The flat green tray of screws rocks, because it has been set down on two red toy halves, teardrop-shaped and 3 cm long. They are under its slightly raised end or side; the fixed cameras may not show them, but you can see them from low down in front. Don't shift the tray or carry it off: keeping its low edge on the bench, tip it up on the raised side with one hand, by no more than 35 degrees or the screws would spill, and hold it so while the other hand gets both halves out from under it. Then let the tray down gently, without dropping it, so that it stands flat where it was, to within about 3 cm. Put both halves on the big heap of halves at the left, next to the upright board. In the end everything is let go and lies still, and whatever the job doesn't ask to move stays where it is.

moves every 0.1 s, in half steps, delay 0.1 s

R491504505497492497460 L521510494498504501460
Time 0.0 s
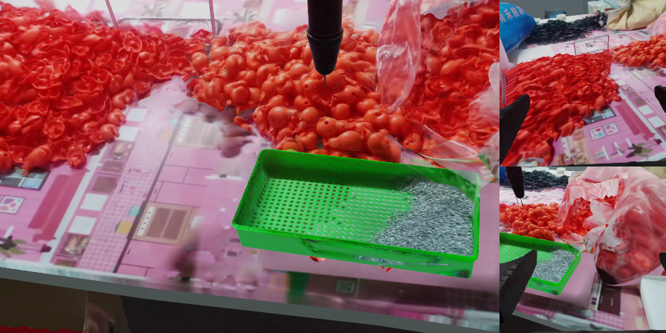C544 R556635367496524597600498505101e534643213 L398635404548524584587499451101e352646256

R484508509492484494460 L542518489497506503460
R477514515489474489460e592446504 L573530480497512503460e470474498
R470518519486466485460e615426512 L594538472495516503470e459468503
R467528517481464484469 L605550467491516505483
R468526519482464486482 L608546469493516504492
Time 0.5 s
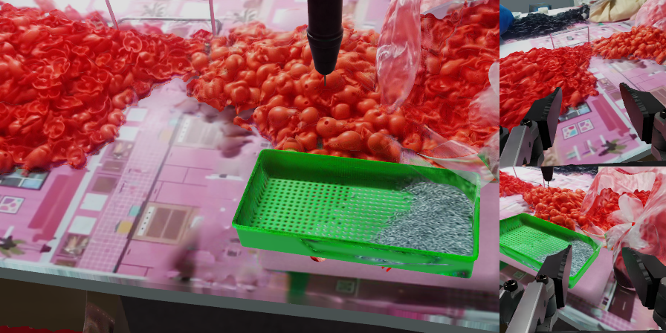C544 R548638371475536590595490530034e553632217 L415643400554529579583500444044e348643258

R466522522482464486495e607416552 L610542470495516503500e473494532
R469520523483464484500e605402561 L608540471495516503500e470496541
R466526520483462484500 L611542468495516503500
R468526519481462484500 L610542468497514503500
R470524520481464484500 L610540470496512501500
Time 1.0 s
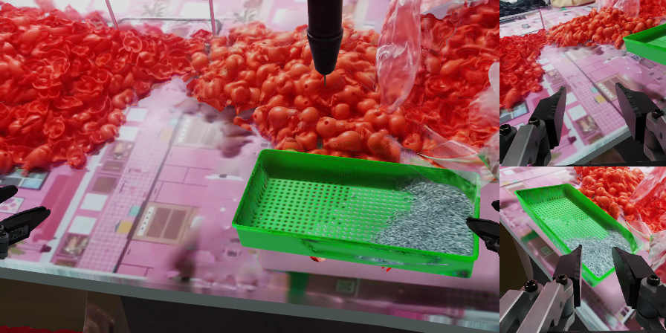C544 R538643376453554570576486563029e577605235 L441654393561535571575501434043e345645267

R471522522483464484500 L608542471494512502500e507528558
R470526519481464484500 L611540472496510501500e512530561
R476530519481464482500 L608542471496510501500
R478540516480464480500 L610542470496510499500
R473542516480464480500 L609540473498508501500
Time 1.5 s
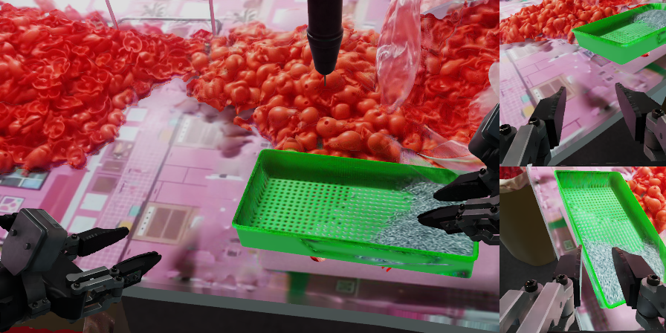C544 R527649381441571539545489589029e585564270 L470666386566538565570500429043e353655280

R472540518483464484500 L605540474498506501500
R470542520484466486500 L601538475496506501500e556536537
R479544516487476489500 L578530481e539526535
R487538514494484493500 L557520487
R495524505497494497500 L529512492
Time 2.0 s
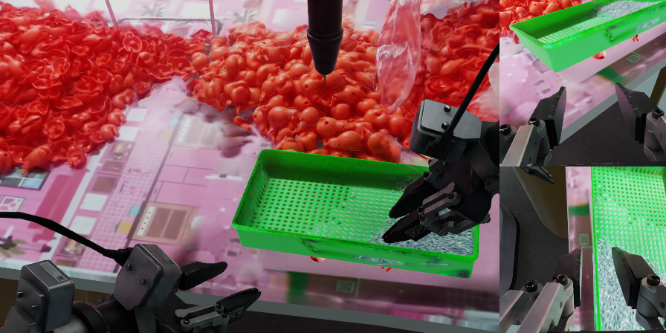C544 R521658385442579518523495597029e579552294 L488673382568540562568500427043e363663285

R499508502 L510504497
R501500502
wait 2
R497514503
R493524504
R494522500
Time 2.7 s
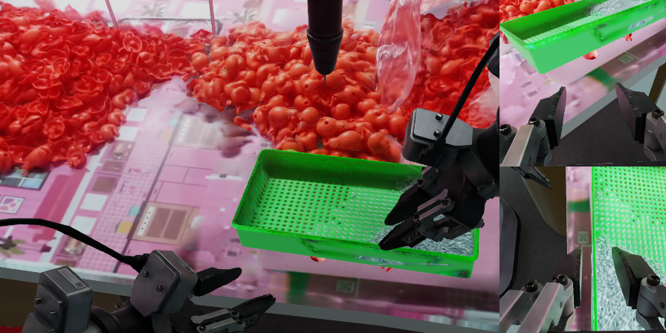C544 R521661385442580517523495597029e579553298 L489673381568540562568499426043e365663286

R496516501
R497514503
R494516502
R494516502
R496510501
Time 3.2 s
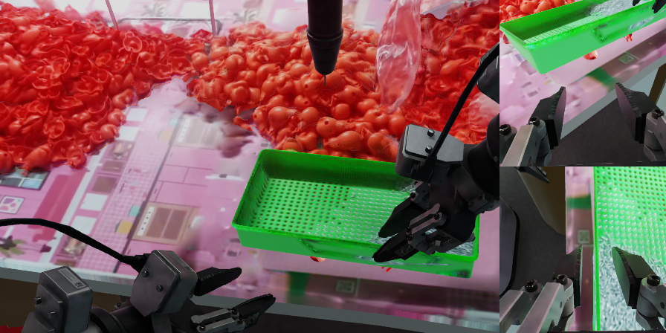C544 R519665385442580517523495597029e578554300 L489673381568540562568499426043e365663286

R498508501
R497510503
R498508501500500500472
R500502500500500500472
R501500502500500500483
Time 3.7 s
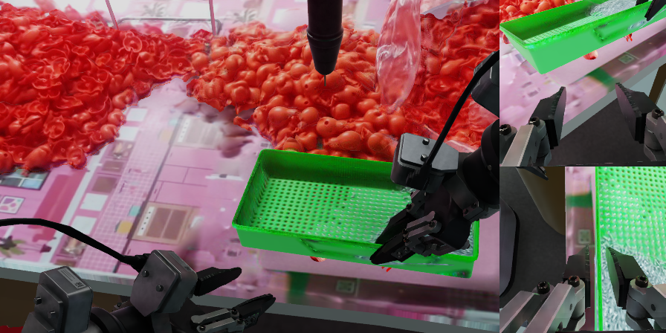C544 R519667386442580517523496597005e578555302 L489673381568540562568499426043e365663286

hold
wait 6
R500496500494500502496
R501494502490500503496
R502488506486500504496
R502482508484500502496
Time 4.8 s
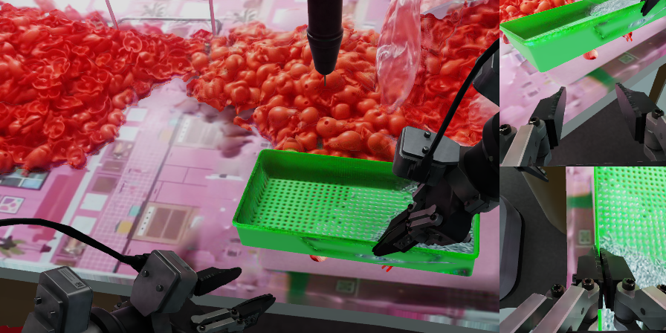C544 R519666386441580512523503597005e576555305 L489673381568540562568499426043e365663286

R503478512482500503496
R502476514481500505496
R503476518481500505496
R503476518481500505496
R505476519481500505496
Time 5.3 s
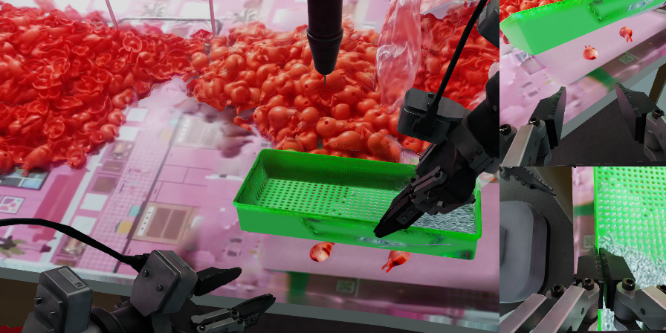C544 R520660388438578496522522595005e571556315 L489673381568540562568499426043e365663286

R506478521481500505496
R506480521483502505496
R505482519485502504496
R504486515488500501496
R504490514492500500496
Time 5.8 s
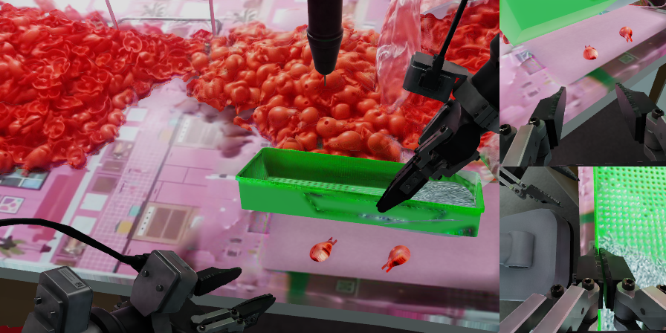C544 R520656391435574484520538590005e566560324 L489673381568540562568499426043e365663286

R501494510
R499496504
R499496502
R499496502
R499496502
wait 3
L520506513500490500500
L540510526500482500500
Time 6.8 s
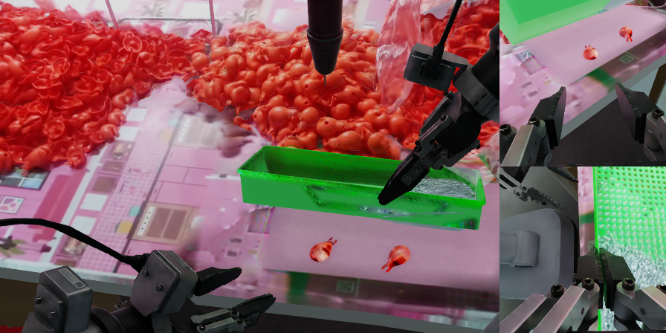C544 R521655392435574482521539590005e564561326 L490673384565539565571500429043e368665287

L569516533496476499500
Re502500499 L546514523496484501500e562520529
Re502500499 L523506500e499504542
Re502500499 Le476496535
L534506520500488500500
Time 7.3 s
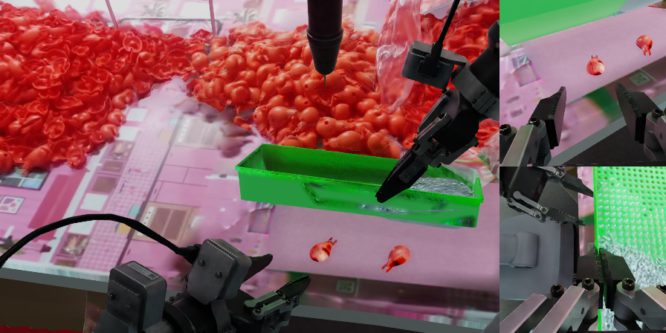C544 R520655393435574483521539590005e564561326 L498676388558541571578499437043e382669291

L548512533500484500500
L552516525498490499500e553510544
L529516530499494502500e516502560
L526510528
L514510515
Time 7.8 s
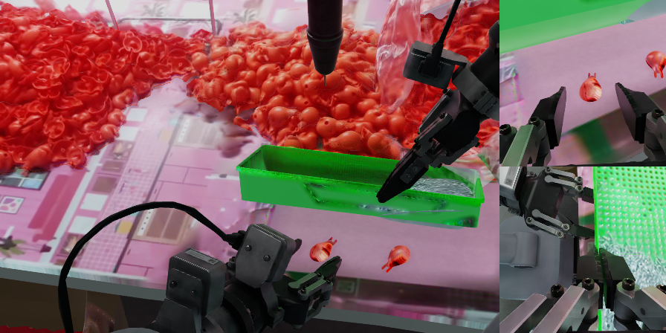C544 R521655393435574483521539590005e564561326 L507677396550541576584499445043e390671299

L506508500e497498513
L503508495e494498508
L501508496
L501508496
L501508496
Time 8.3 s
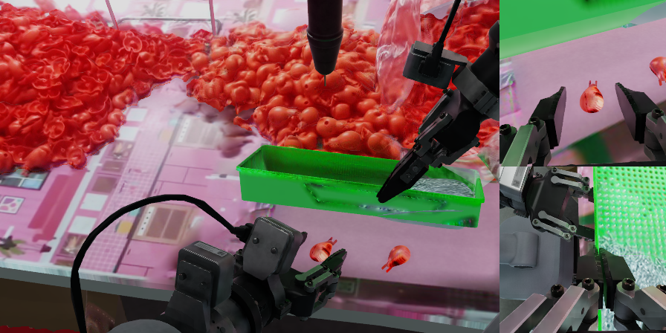C544 R521655393435574483521539590005e564561326 L508677397550540576584499445043e391671302

L501508496
L501508496
L501508496
L501508496
L501506496
L501506496
L501508496
L501508496500500500460
L501506496500500500460
L501508496498500501468
L501506496498500501483
L501506496498500501483
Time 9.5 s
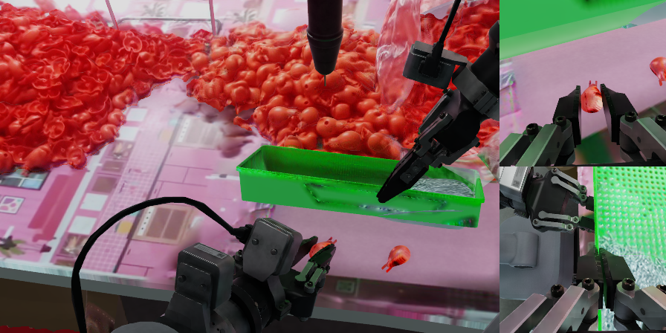C544 R521655393435574483521539590005e564561326 L508677397550540577584500445017e390671302

L501506496498500501483
L494502487
L490500480
L488498480e471494522
L493498489e469492539
L494496493
L494494491
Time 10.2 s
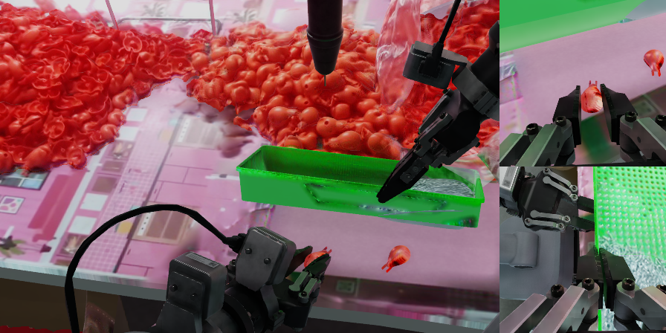C544 R521655393435574483521539590005e564561326 L506677394550541576584499445017e386670306

L493492489e478492527
L492490488e473490536
L494488491
L497488497
L501488502e494498510
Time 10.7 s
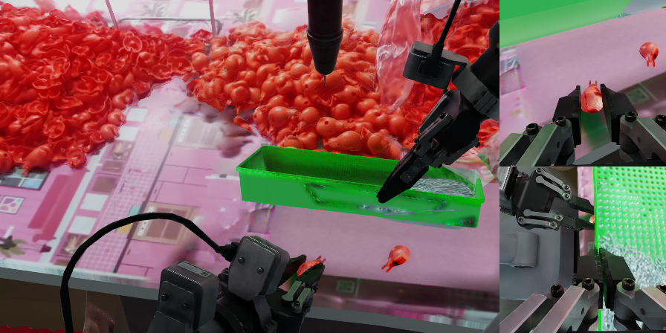C544 R521655393435574483521539590005e564561326 L504677391550542576583500445017e382668310

L501490502
L501488504
L499488504
L499490504
L499490504
L499492504
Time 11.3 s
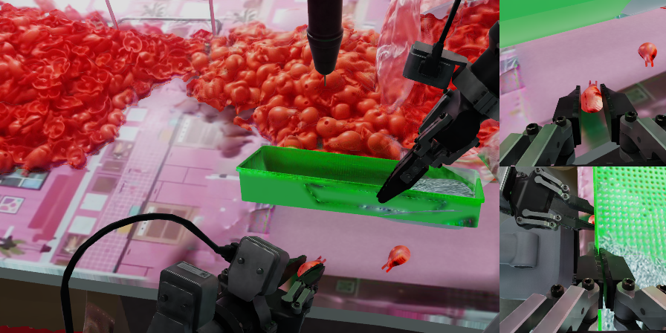C544 R521655393435574483521539590005e564561326 L504677391550541576584499445017e382668310

L499494502
hold
hold
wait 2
L477494492502506499490
L455486481502514499490
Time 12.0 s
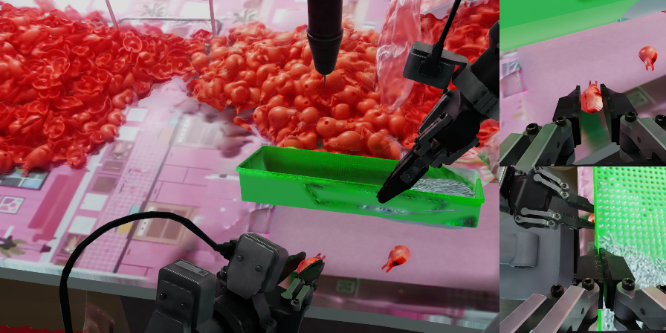C544 R521655393435574483521539590005e564561326 L503676391552540576583499444017e376665311

L425472483501520498490
L408456488501522498490e352424526
L396450514504512499490e365416522
L401446533505504497490
L405460555505486497490
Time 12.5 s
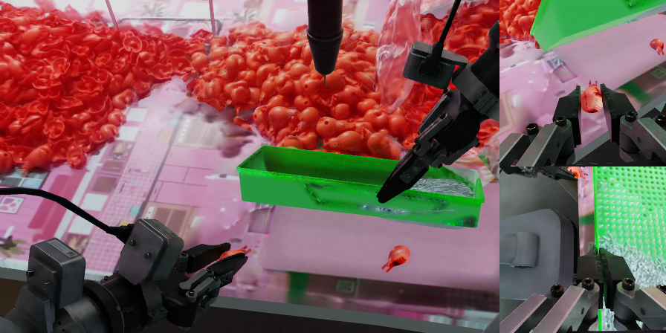C544 R521655393435574483521539590005e564561326 L480667391562538568574498433017e351653314

L407476571505470497490
L417488574503462495490
L416496581501458498490
L422500585501456496490
L422502587503454495490
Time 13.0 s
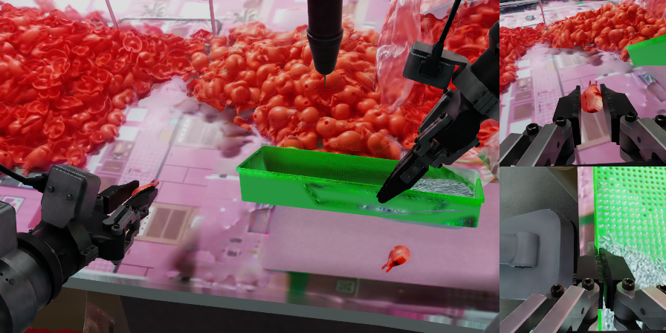C544 R521655392435574483521539590005e564561326 L458662411536534587593498462017e350652311

L424502587503452495490
L425500589503452495490
L425500589503452495490
L421500590503452497490
L423500589503454497490
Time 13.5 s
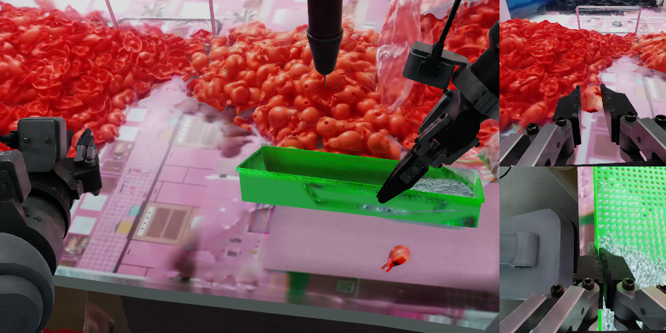C544 R521655392435574483521539590005e564561326 L438662434496530595600495506017e367662315

L423502591503452495490
L429506583503456495490e588514541
L437508573501462498490e577506541
L451520550499474498490
L470522533499486498490
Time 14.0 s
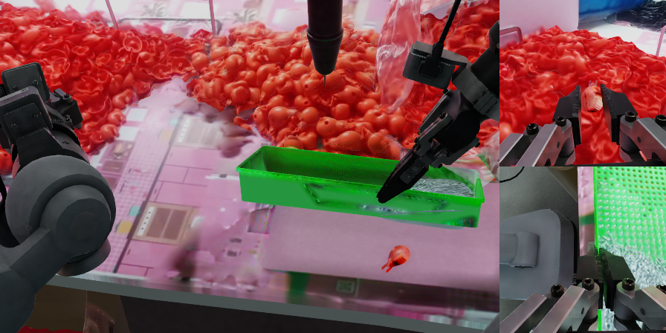C544 R521655392435574483521539590005e564561326 L422662454464528589592491539017e384665323

L480530518500494500490
L485532512
L491524505498500501515
L496512499498498501515
L502504499498500501512
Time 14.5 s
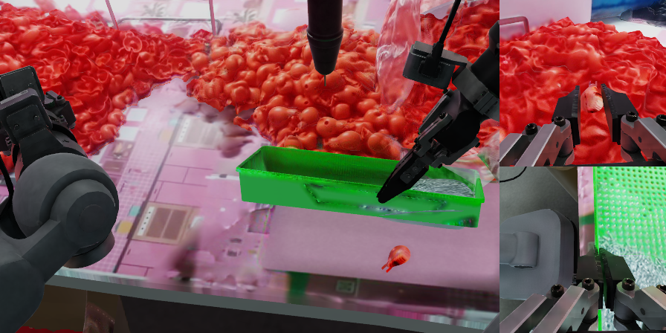C544 R521655392435574483521539590005e564561326 L418667456462527588590491542027e386665325

hold
hold
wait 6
L509482494
L519462487500502500500
L543464466500518500512
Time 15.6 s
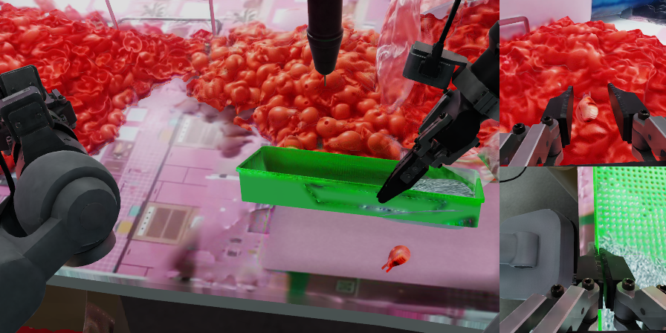C544 R521655392435574483521539590005e564561326 L421663454464528589591492540032e383665322

L560480445501530502512
L570496421499540502508
L579502410497548503500
L578502404497548505500
L580502404495548505500
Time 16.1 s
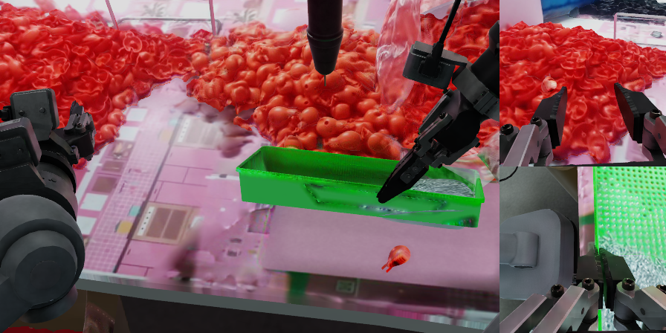C544 R521655392435574483521539590005e564561326 L437662437495529596600495507041e370663315

L582502405495550503500
L580500406497548503500
L578504404497548505500
L580506404497548505500
L579506408495546505500
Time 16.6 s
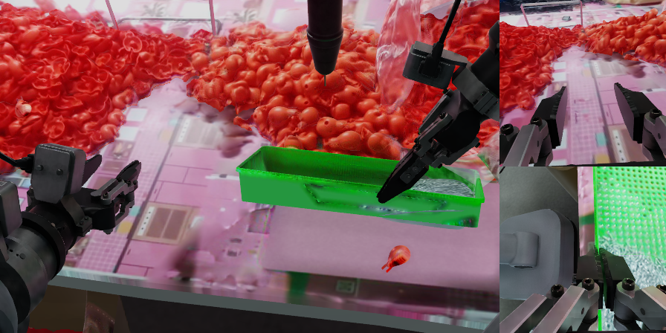C544 R521655392435574483521539590005e564561326 L457663413535533588593498463041e352655310

L581506410495546505500
L586506419497540503500
L589508424499534502500
L600512434499526502500
L607516442499520502500
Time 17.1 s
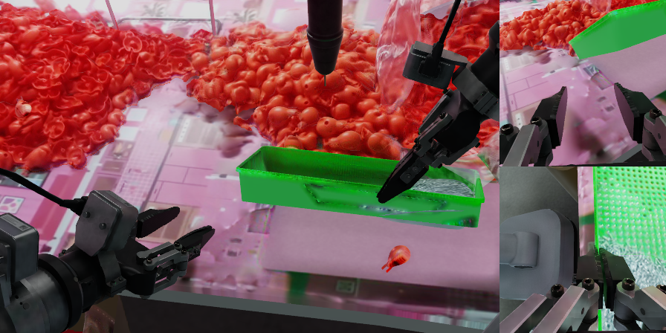C544 R521655392435574483521539590005e564561326 L480665393561537571576500435041e351653313

L611522460498508501500
L613528474
L617532481499494498500
L615536488500490500500
L610540499498486501500e630532514
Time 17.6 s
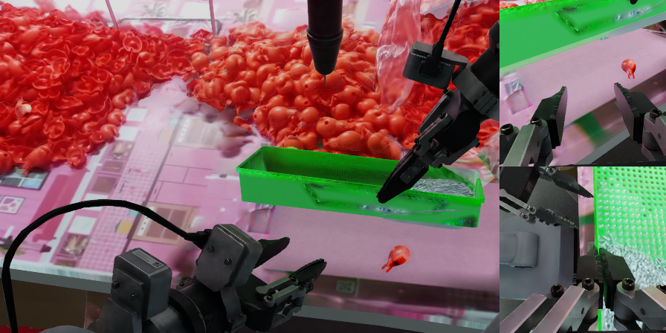C544 R521655392435574483521539590005e564561326 L508670387560536571577499436041e376664316

L601538514500480500500e627520519
L575530523502486501500
L550528524501492502500
L527520532501494502500
L522514529e521486546
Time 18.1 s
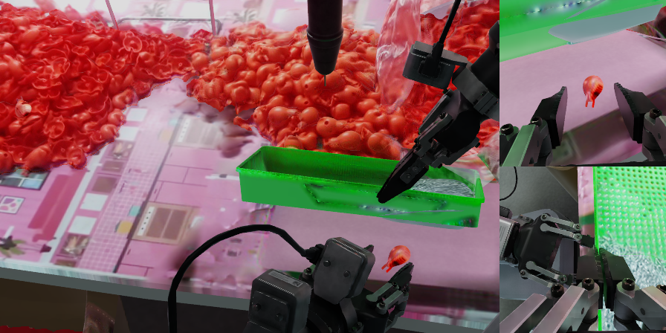C544 R521655392435574483521539590005e564561326 L526677392552536577583499444041e398668319

L510508520e505486542
L502502508
hold
hold
hold
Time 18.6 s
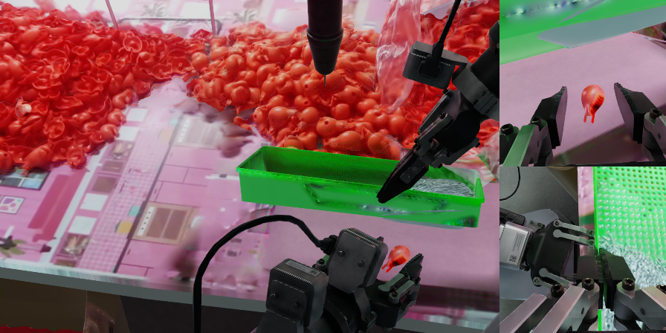C544 R521655392435574483521539590005e564561326 L527678394552536578583499445041e400666324

L498502501500500500460
L498502501500500500460
L499502498500500500470
L499502498500500500483
L500502500500500500483
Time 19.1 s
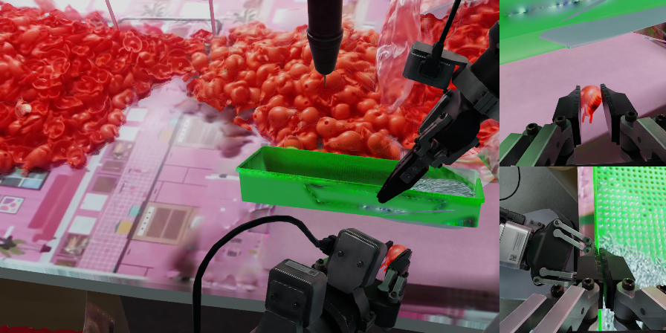C544 R521655392435574483521539590005e564561326 L527678394552536578583499445017e399667324

L500502500500500500483
L494498491
L490494484
L489492482
L495492489e491490527
L495492491e490486534
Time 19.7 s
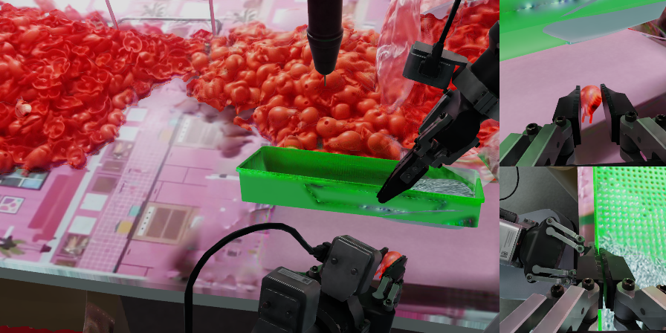C544 R521655392435574483521539590005e564561326 L525677391551537577584499445017e398667324

L496488493
L495488489
L493490489
L495492489e493490521
L497494495e496490522
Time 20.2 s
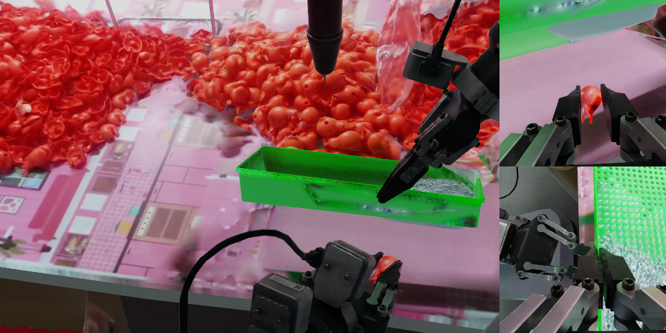C544 R521655392435574483521539590005e564561326 L523677389551537577584499445017e396665327

L502490499
L500494500
L501494502
L501494502
L501494502
L501496502
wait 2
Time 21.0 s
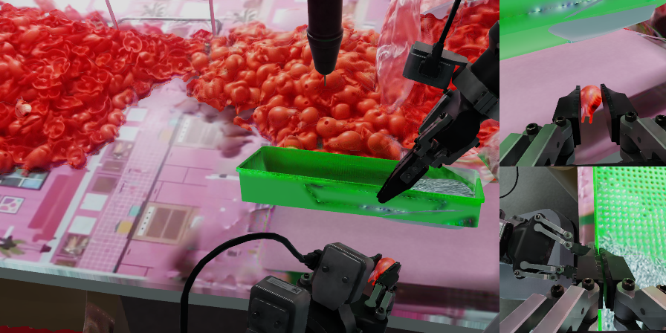C544 R521655392435574483521539590005e564561326 L524676389552536578583499445017e391663329

hold
L479494491500504500490
L460488482500510500490
L428484480498516501490
L410476483498518501490
L396468499500514500490
L396466505500512500490
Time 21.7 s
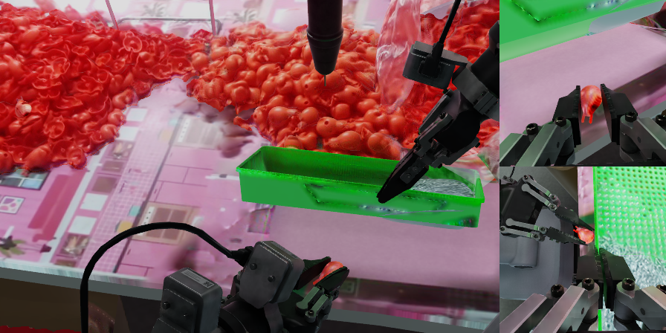C544 R521655392435574483521539590005e564561326 L505671386561537570576499435017e370656331

R499502498 L393468517500506500490
R499504496502500501496 L394470522
R500508492508500500496 L400476535500494500490
R497512490512500497496e510476477 L401480549501484498490
R496512486514500496496e510472475 L409484562503474497490e464486466
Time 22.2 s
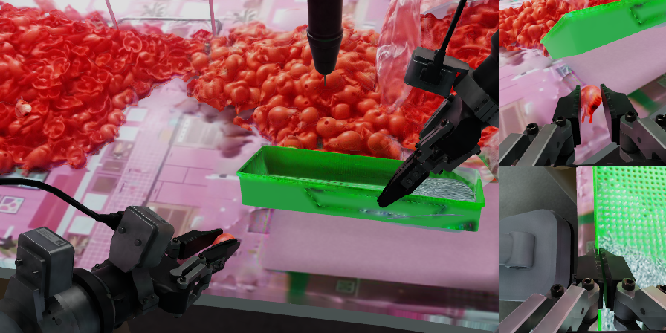C544 R521657392436575487521534592005e566559323 L479665394559536572577499437017e347644328

R496514485514500496496 L413492567501468498490e487506466
R496514485514500496496 L420496573501460496490
R494514485514498496496 L424500581503456497490
R494514485514498498496 L434504578503456497490
R494514485514500498496 L435504580503456495490
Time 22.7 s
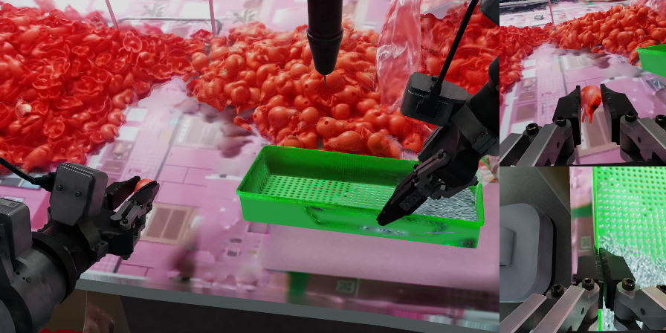C544 R520661389438579497522521595005e570555316 L458663413530532590595498468017e349647324

R494516485514500496496 L439504581503456495490
R492516486514498496496 L436502584503454497490e576552496
R492516488514498498496 L437502581503454495490e586552495
R492516488514498498496 L435506580501454496490
R494516487514500498496 L433506582501454498490
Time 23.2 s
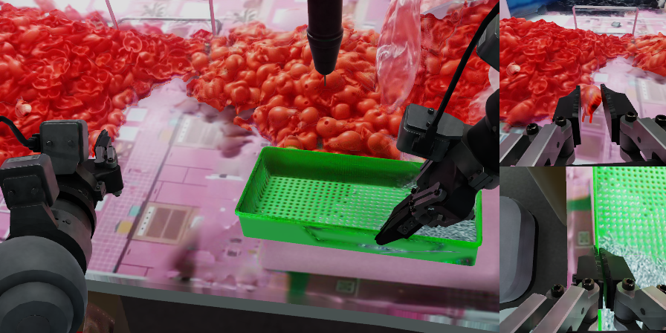C544 R520665387441580508523507597005e574554308 L443663434493530595599495509017e367658325

R495516489514500496496 L436500584503454497490e601532512
R493516489514500496496 L441506572503460497490e595528505
R493516489514498498496 L446520560499466496490
R494516491514498498496 L458524543499478498490
R494514491512500499496 L472522528499486498490
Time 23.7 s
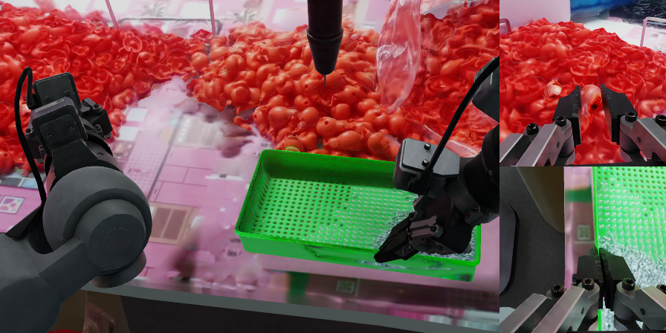C544 R520669385443580519523493597005e577554302 L430664451465527589592491539017e385663328

R494510493508500500496 L479528516500494500490e520508490
R495506495506498498496 L485528512e514510484
R495504497504498499524 L488528503498498499514
R495502497500500500524 L494512500498498501514
R499502496498500501519 L500502500498498501512
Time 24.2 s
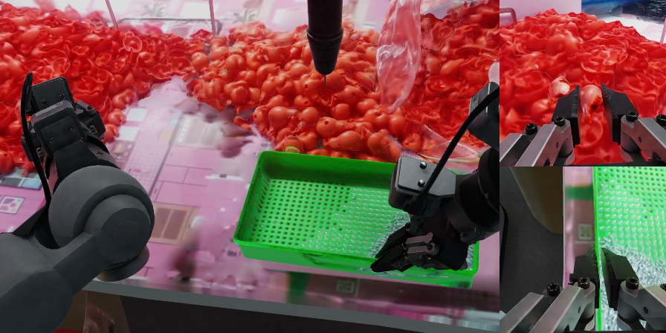C544 R519671385444580523522488597023e578555300 L427669453462527588590491542027e388664328

R499502496500500500505
hold
hold
hold
hold
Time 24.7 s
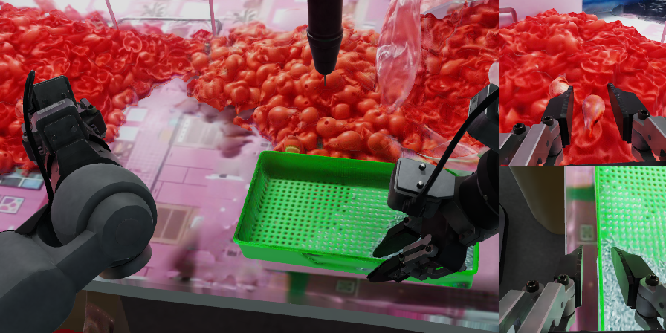C544 R519671384444580522522489597028e579554299 L427669453461528588590491542030e389664328

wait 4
R504486499 L509482494
R508470498 L515462488
R512458497 L528450467501502498530
R514456496 L533452447501502498530
R523448492 L537464438502502499521e528518459
R528440488 L535470439502502499506e533520454
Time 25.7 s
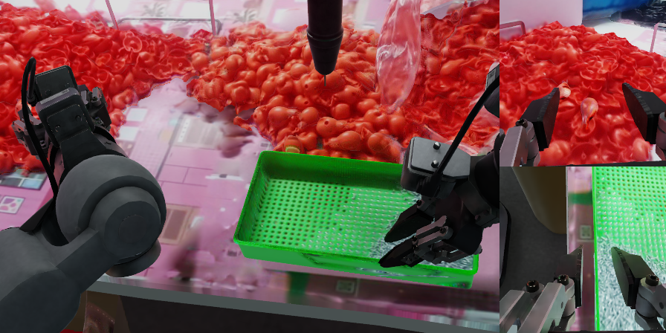C544 R522661383444580522522489597028e580552293 L432659444461527588590492542059e392665326

R529444492 L519490464
R523452494 L506496490
R514474496
R507490502
hold
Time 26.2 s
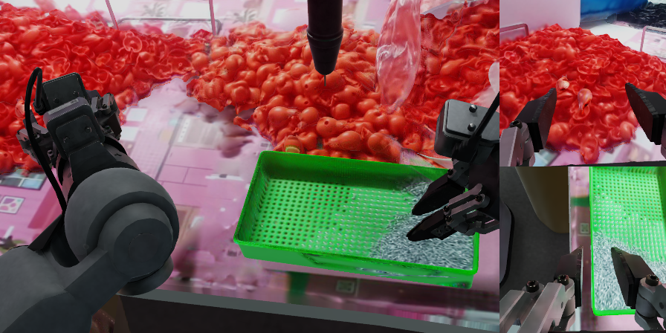C544 R527652381444580523522488597028e581550286 L435658440461528588590491542060e396667321

hold
hold
hold
hold
hold
